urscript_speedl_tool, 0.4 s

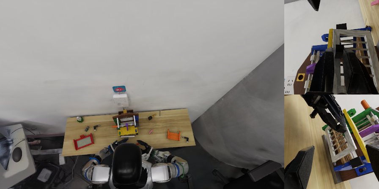R -12 1099 137, -88 9 47, 19 -83 53, 64. L -87 1100 170, 84 -12 52, -1 97 25, 10. Camera 1205, 2 90 43, 100 -2 0

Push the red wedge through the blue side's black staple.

speedl(in_tool([0.000, 0.000, 0.000, 0.00, 0.00, 0.00]), a=5) # right
rq_move(51) # right
speedl(in_tool([-0.002, 0.003, 0.006, -0.04, -0.12, 0.00]), a=5) # left
rq_move(255) # left
